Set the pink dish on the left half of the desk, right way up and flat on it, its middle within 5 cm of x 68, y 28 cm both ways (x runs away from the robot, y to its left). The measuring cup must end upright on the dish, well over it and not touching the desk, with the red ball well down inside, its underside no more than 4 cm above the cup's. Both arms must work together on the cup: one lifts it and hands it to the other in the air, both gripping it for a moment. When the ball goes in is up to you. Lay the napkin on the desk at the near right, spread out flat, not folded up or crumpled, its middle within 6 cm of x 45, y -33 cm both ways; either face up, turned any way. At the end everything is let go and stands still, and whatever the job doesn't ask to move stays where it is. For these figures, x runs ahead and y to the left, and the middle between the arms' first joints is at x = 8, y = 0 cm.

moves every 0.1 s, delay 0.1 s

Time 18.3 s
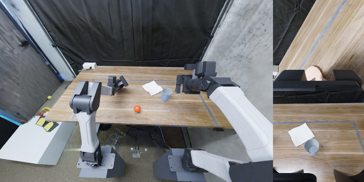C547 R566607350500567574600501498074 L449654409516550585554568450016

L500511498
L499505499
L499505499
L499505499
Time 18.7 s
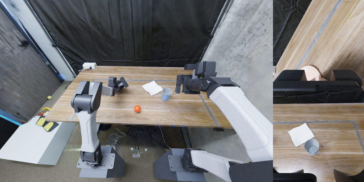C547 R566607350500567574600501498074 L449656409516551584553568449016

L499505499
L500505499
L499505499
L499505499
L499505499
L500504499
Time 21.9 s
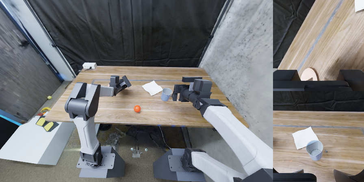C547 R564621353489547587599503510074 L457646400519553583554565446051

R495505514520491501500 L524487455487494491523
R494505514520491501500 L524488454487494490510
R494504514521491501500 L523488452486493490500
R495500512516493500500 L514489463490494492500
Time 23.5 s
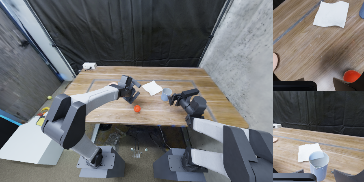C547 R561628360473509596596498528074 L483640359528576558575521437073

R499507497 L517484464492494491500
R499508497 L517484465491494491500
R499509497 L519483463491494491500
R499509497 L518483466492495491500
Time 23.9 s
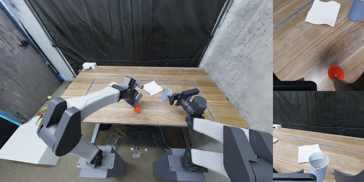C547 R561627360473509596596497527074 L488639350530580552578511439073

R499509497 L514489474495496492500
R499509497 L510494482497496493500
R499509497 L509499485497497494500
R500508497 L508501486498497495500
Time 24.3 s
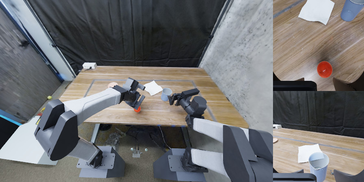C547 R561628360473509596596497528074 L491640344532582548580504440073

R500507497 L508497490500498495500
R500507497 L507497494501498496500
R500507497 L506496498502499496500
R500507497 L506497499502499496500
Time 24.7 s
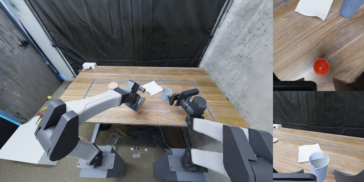C547 R561628360472509596596498528074 L492642342532582547581502441073

R500506497 L506500499502499497500
R500506497 L505500499502499497500
R500506498 L505499498
R500506498 L505497498
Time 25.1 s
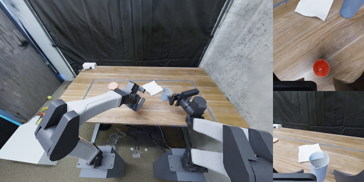C547 R561628360472509596596498528074 L492644342533582548581501442073

R500506498 L504496498
R500506498 L504495498
R500506498 L504496498
R500506498 L504496497
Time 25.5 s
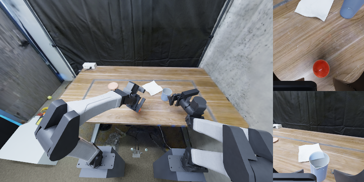C547 R561629360472509596596498528074 L493644342533581548581501442073

R500504498 L504496497
L503496497
L503496497
L504496497
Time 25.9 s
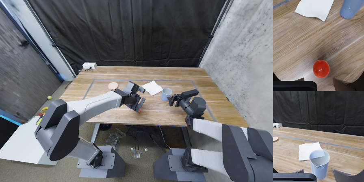C547 R561630359472510595596498528074 L493644342533581548581501442073

L503496497
L503496497
L503496497
L504496497
L503496497
L503496497
L502496498
L502496498
L502496498
L502496498
L502495498
L502495498
L502495498
L502495498
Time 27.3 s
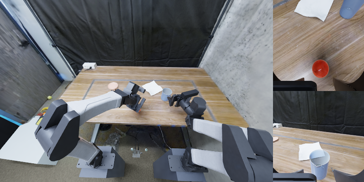C547 R561630359472510595596498528074 L493644342534581548581501442073

L502496498
L501495499
L500495500
L500495501
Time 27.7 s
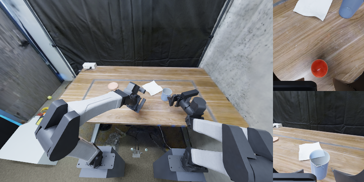C547 R561630359472510595596498528074 L493644341534581547581500442073

L500494501
R500504502 L502501503
R499509504 L504507505
R498522510 L505513506
R496533514 L506517507
R495537517 L506520507
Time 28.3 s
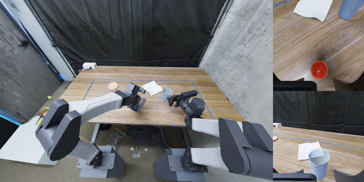C547 R561636362472512595596499528074 L495646342535580549581500442073

R494531519 L506519508
R493517523506501500500 L506514508
R494507527507501499500 L506511508
R494495532509501499500 L505510508
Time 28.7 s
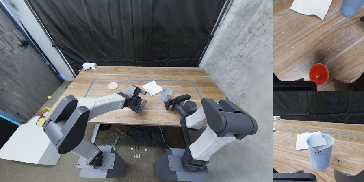C547 R559651364470517594595502530074 L496651344535580548581500442073

R494490535509502499500 L505511507
R493493533507502499500 L505512507
R493499530504502500500 L505512507
R493503529 L505511507
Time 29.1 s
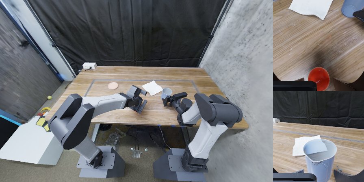C547 R557649373470511595595499530074 L497654346535580548581500442073

R493505528 L505511507
R495504521 L504507506
R496503513 L503504505
R498503507 L502502504
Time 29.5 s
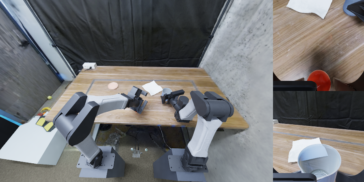C547 R556650379471509595596499529074 L498656347535581548581500442073

R498503506 L502501503
R498503506499501499482 L501502503500500501467
R498503506499501499482 L501502502500500501467
R498504505499501499489 L501502502500500501479
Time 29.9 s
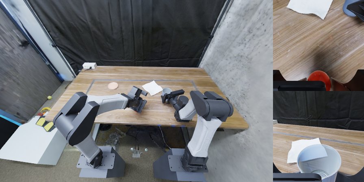C547 R556650380471509595596499529066 L498656347535580549581500442050

R499505503498500500490 L501502502500500500490
R498505503498500500491 L501502502500500500491
R498504503499500500491 L501502502500500501491
R498504503 L501502502
R498504503 L501502502
R498498503 L500497501
R498492503 L499492501
R495481503500499498490 L497477499
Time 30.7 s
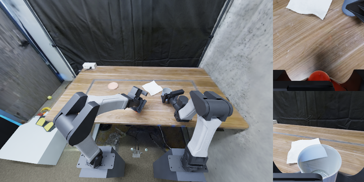C547 R556650380472509595596499529066 L498656347535580548581500441050

R491469502501498497490 L495462497
R481465502504496493490 L493448500501501499490
R473468503507494490490 L491441504503503498490
R476481502505495490490 L491452504503503498490
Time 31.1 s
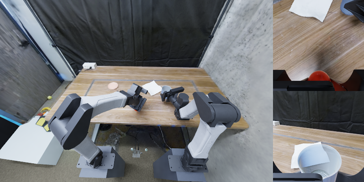C547 R551641380468507594594495533066 L498645346536579549581500441050

R475491501505495488490 L485461508503506499490
R474490501507494486490 L481465511502508499490
R473486503509494486490 L481466513503509499490
R470484503511493485490 L483459518505511497490
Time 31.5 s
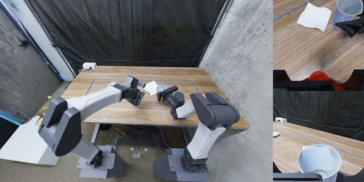C547 R541641379460507591590484540066 L493635351539577549579499439050

R470483505512493485490 L485456518507513496490
R472484504512494485490 L485456518507514496490
R468484505512493484490 L484457518507515496490
R466486504513493483490 L484457518507515496490
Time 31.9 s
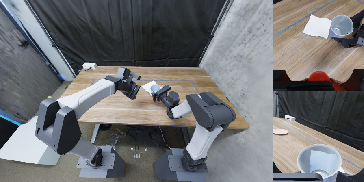C547 R530638379453505588583468546066 L488624358548572550573499432050

R471489504511494485490 L488465514506514497490
R469492504510493484490 L492476510504512498490
R467495504510493482490 L495488505501511500490
R473497504508494484490 L496496502498508501490
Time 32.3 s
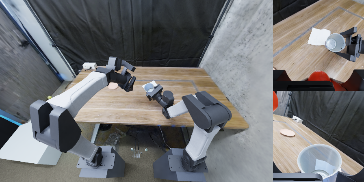C547 R519633379445501583573452549066 L485613363556565551566502425050

R468497502509493483490 L496498501498505501490
R470499502508493483490 L497498500499503501490
R472501502507494485490 L498498500
R473501502507494486490 L498498501
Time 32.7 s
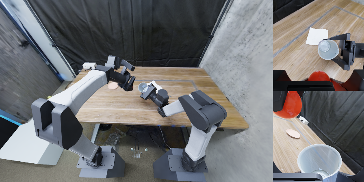C547 R508631379438501578561438550066 L485613363557566548564501423050

R478502502506495487490 L498498502
R481502502505496488490 L498498502
R483501502504496489490 L498498502
R485502502504497491490 L498498502
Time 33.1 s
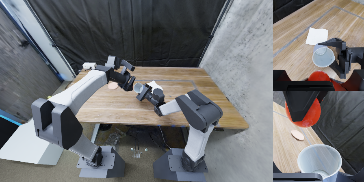C547 R501630379434503575552430549066 L485613363557566548564501423050

R488503502503498492490 L498498502
R490504501502498493490 L498498502
R490504501502498493490 L498499502
R489501502502498493490
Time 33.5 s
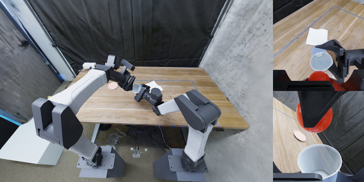C547 R498630379432504573547426548066 L484613364558566548563501422050

R489501502502498494490
R492502502502498495490
R495503502501499496490
R497505502500499497490
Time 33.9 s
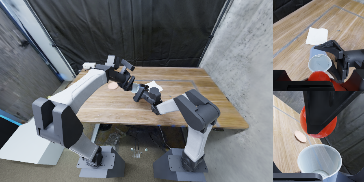C547 R496630379431505572544424547066 L484613363557567547563501422050

R497503502
R497502502
R497502502
R497502502
R498502502
R498502502
R497502502
R497502502
R498502502
R498502502
R498502502
R498502502
R498502502
R498501502
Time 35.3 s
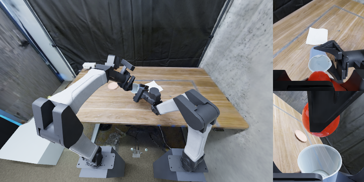C547 R496630380431506572543423547066 L484613364557567547563501422050

R498501501
hold
hold
hold
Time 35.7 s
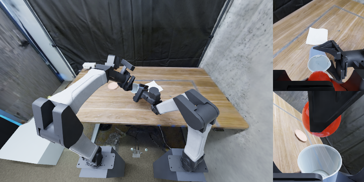C547 R496630380431506572542423548066 L484613364557567547563501422050

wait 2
L507505503
L513510506
L516513509
L516515510
L513513509
L510511510
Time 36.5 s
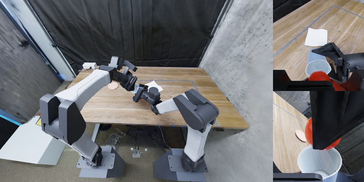C547 R496630380431507572542423548066 L488617366558567546562500422050

L509511509
L509511509
L507508507
L505505504
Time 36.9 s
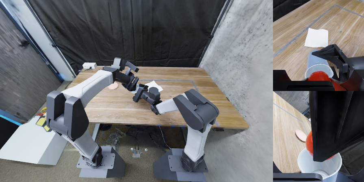C547 R496630380431507572542423548066 L490619369558567547562500422050

L503502502500499500514
L503501501500500500508
L503501501500500500505
L503501501500500500494
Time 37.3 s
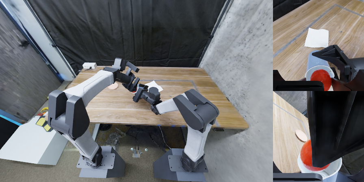C547 R496631380431507572542423548066 L490620369558567547563500422052

L503501500501500500506
L503501500
L503501500
L503501499
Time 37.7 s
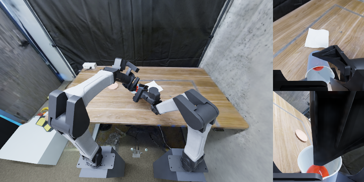C547 R496631380431507572542423548066 L491620369558566547563501422058

L502502499
L502502499
L495497495
L489491491
R500500500498500501490 L485487491
R500500500496500503490 L483482490
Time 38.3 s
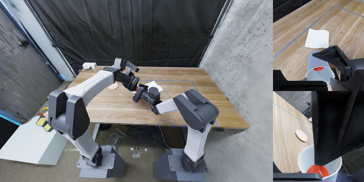C547 R496631380431507572542423548066 L490620369558567547563500422058

R500500500491500508490 L489479498500501500472
R500499500487500512490 L497476506501501500472
R501498500483499516490 L506480515502502500485
R500497499481499518490 L510492520499502501506
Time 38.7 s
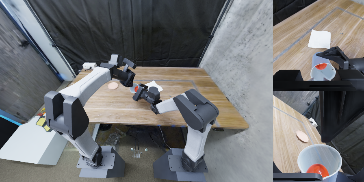C547 R494632380430508571548431555066 L488611373558564550564503423031

R502496499480499519490 L511504521496502502500
R504494500480499520490 L511508520494502502500
R503492499480499520490 L510507517495501502500
R502490499480499520490 L511505515496501502500
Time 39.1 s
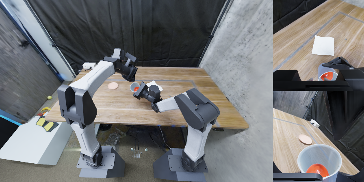C547 R495633380429510570558452566066 L491611383558565550564502423028

R501490498480499520490 L511511509497501502500
R501489498480499521490 L510518504497501502500
R502489498481499520490 L508524500496501502500
R502490498483499517490 L507524502497500501500
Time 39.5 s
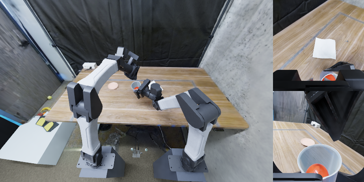C547 R494632380427510568565477573066 L494612386559565549563502422028

R502490498486499515490 L506524503
R502492498490499510490 L505522501497500501500
R502492498493499508490 L505519501
R503493499495499506490 L505518501
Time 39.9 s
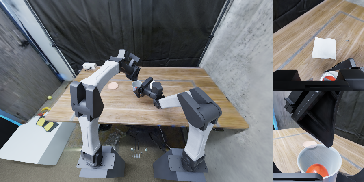C547 R494632380426510567566492574066 L495615387559565548562501422028

R504492500496499505490 L505519501
R504492501497499505490 L505521500
R504493501497500504490 L505522500497499502500
R504493501498500504490 L504519499497499502500
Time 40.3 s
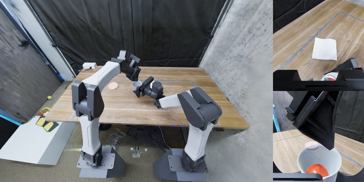C547 R494632379425510566566496575066 L496617388559565548562501422028

R504493501499500503490 L503516499498499502500
R503492501 L502514498
R503492501 L502514498
R503492501 L501513498497499501500
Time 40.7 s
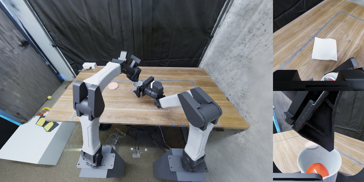C547 R494632379426510566566498575066 L497618389559565548562502422028

R503491501 L501513498497499502500
R503491501 L501513497497499502500
R503491501 L501513498
R503491501 L501513498
R503491501 L501513498
R502492501 L501513498
R502492501 L501512498
R501492501 L500511498
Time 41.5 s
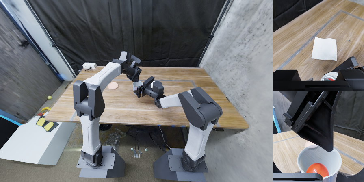C547 R495632379426510566566500575066 L497619388558565548563501422028

R500492500 L499510498
R500492500 L499508498
R500491500 L498507498
R500492500 L499507498
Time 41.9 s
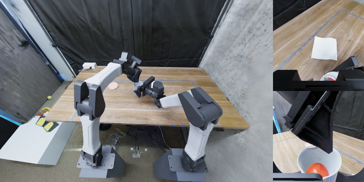C547 R495632379425510566566500575066 L497620388558566548563501422029

R499492500 L499507498
R499492500 L499507498
R500491500 L499507498
R500491500 L499507498
R500491500 L499506498
R500492501 L499505498
R500491501 L500504498
R500492501 L500504498
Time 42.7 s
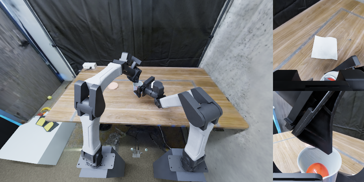C547 R495632379425510566566500575066 L497621388557567548563501423029

R500492501 L500503498
R500492501 L500503498
R500492501 L500506497
R500492501 L499509496
R500492500 L499510495
R500494500 L499507495
R500494500 L500499498
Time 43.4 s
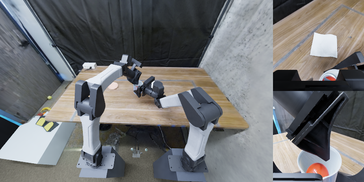C547 R495632379425510566566500575066 L497626387556569546563499423029

R500494500 L500494499503501499500
R500494500 L499492498503501499471
R500494500 L499492498502501499471
R500493500 L497491499503500500484
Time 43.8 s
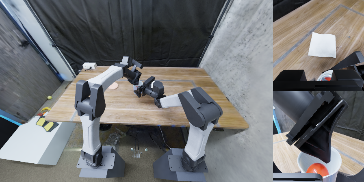C547 R495632380425510566566500575066 L498627387557568546563499423012

R499493500 L497491498503501500489
R499493500 L497491498503501500489
R499493500 L497491498503501500489
R499493500 L496491498503501500490
R499493500 L497491498503502500490
R499493500 L497491498503502500490
R499493500 L496491498503501500490
R499493500 L497491498503501500490
R499493500 L497491498503502500490
R499493500 L496491498503501500490
R499494500 L496491498503502500490
R499494500 L497491498503502500490
R499494500 L496491498503502500490
